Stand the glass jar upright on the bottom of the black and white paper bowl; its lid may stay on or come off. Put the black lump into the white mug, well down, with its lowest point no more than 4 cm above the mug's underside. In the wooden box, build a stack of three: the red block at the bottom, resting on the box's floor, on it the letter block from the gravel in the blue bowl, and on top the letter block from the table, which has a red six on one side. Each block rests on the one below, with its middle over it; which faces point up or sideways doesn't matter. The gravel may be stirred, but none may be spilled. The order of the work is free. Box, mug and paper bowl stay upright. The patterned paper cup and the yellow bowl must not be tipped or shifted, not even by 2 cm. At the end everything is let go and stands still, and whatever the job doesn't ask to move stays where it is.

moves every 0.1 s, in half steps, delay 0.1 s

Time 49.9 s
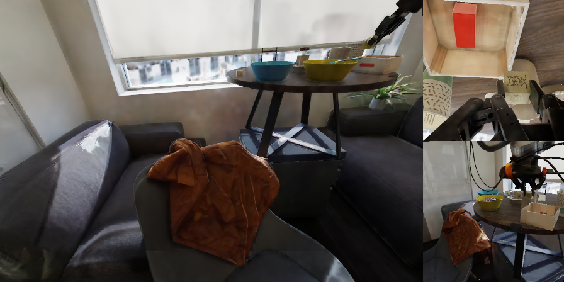C528 R668508461475587542415500448030e640438322

R551522526498502501490
R540520526500502500490
R537520523
R534520522501500502490
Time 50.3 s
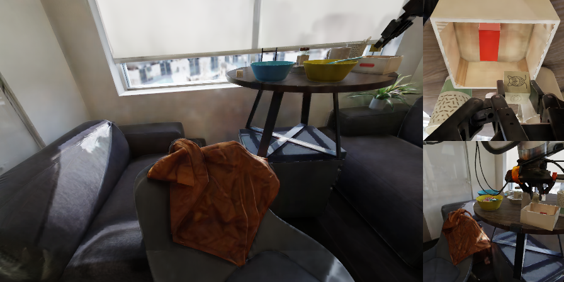C528 R677511462477587543412500452030e642441326

R529516520
R521516519501498502490
R514518518
R512518517500498500490
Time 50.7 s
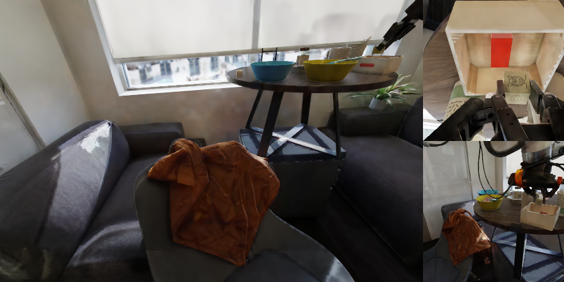C528 R680513463477587543411499454030e642442328

R509520516
R512520517
R512518517
R512512517
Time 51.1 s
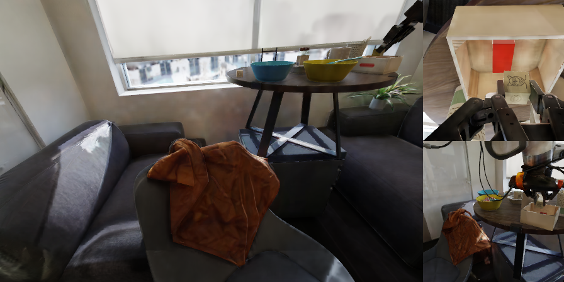C528 R681516463477588542411499454030e642443329

R509508516
R507504516
R505502517
R505502517
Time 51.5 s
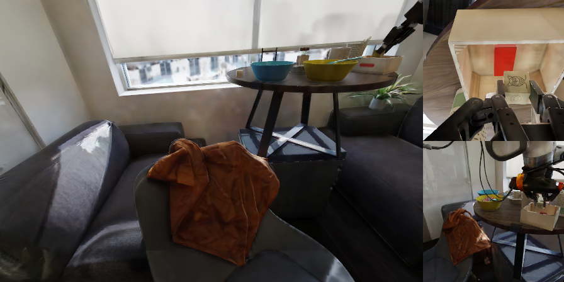C528 R681516463477588542411499454030e642443329

R505504515
R503504512
R499504507
R496502502
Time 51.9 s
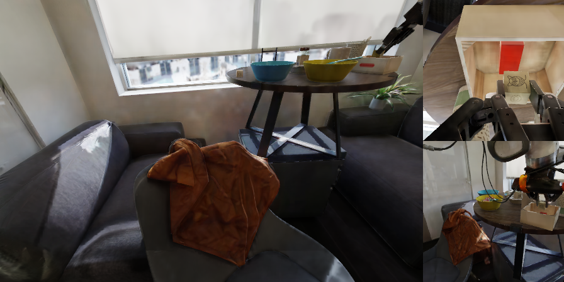C528 R683517465477587543412500453030e643444331

R495498498
R497496497
R498496495
R498498495
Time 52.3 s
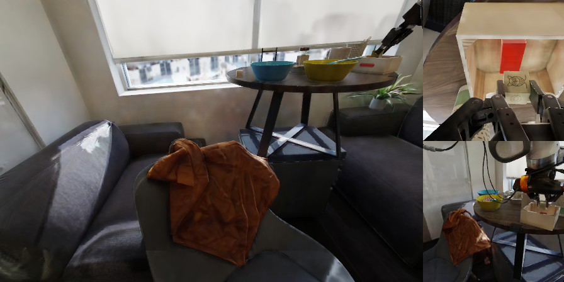C528 R682517466477587543412500453030e643445331

R498498495
R496498495
R496498495
R498498495
R498498496
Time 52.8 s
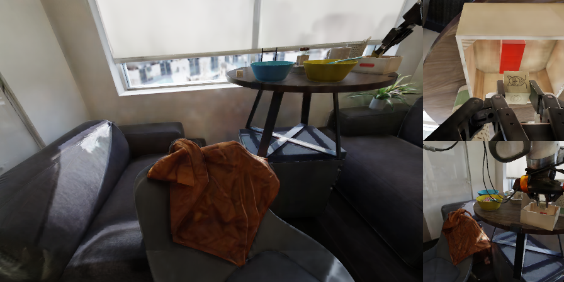C528 R682517466477587543412500453030e643445331

R498498496
R502506495
R506514493
R508522492
R509526491
R506524493
R505524496
R502526499
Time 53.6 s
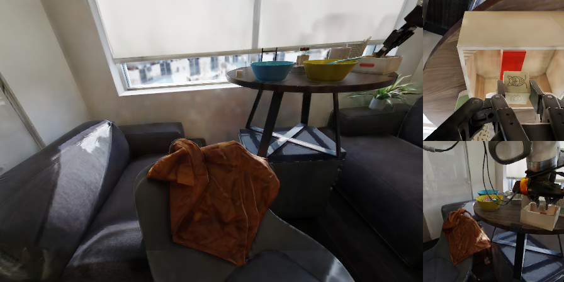C528 R683519464476588542412499453030e643445331

R503528501
R503526503
R506520504
R507516506
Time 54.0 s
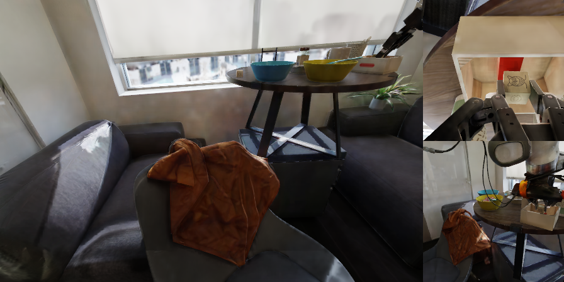C528 R683521464475588541412498452030e643445331

R508514508503504497490
R508514508505504496490
R510514507505504496490
R507512506
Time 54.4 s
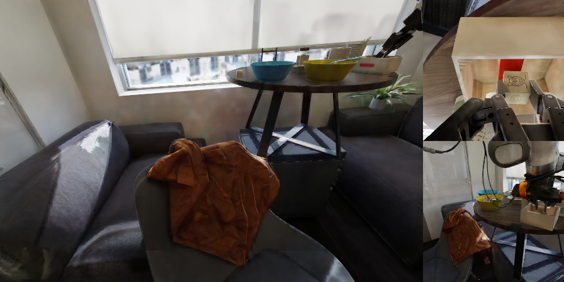C528 R683521464476587542412498453030e643445331

R503508503
R502504504
hold
hold
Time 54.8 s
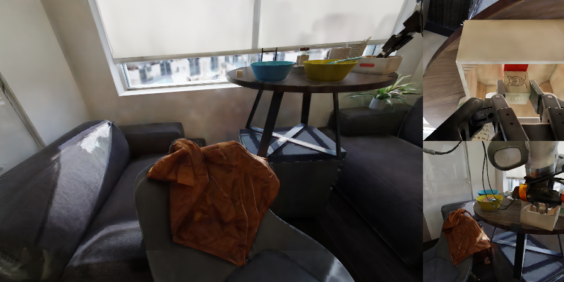C528 R684523464477587544411500454030e643445331

R500502500500500500526
R499500498498500501526
R501500497498500501526
R502500499498500501519
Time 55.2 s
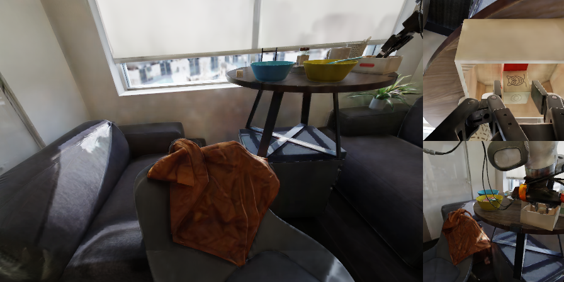C528 R683523464477587544411500454041e643445331

R502498499498500501511
R502498499
hold
hold
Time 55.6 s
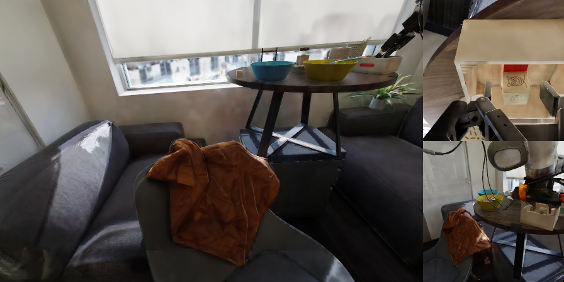C528 R684523464477587544411500454056e643445331

R503472492
R505444487
R488422483
R468406477500504500500
R438418477498506501500
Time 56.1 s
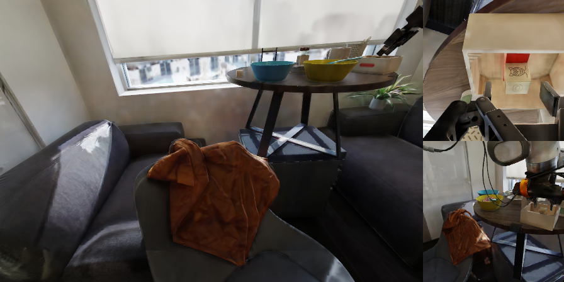C528 R684517464477587544411501454056e643444330

R416434478499508503500
R403460479497508503500
R403476479498510501500
R407484482500510500500
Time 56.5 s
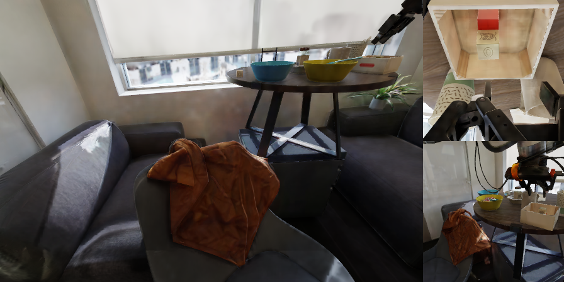C528 R673507464477586545411500455056e640440324

R408488484500510500500
R408488484502510499500
R408488486502512499500
R407488487502512499500
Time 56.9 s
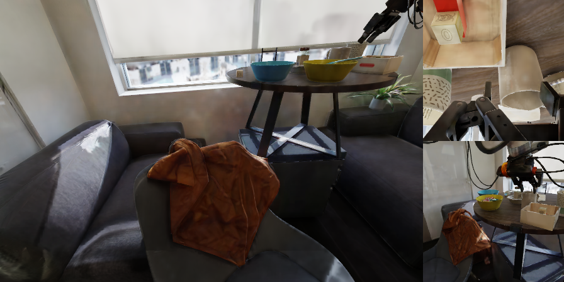C528 R659506464479587545409500458056e637437321

R403490488503510501500
R403492488503510501500
R404492490503510501500
R406494491504510500500
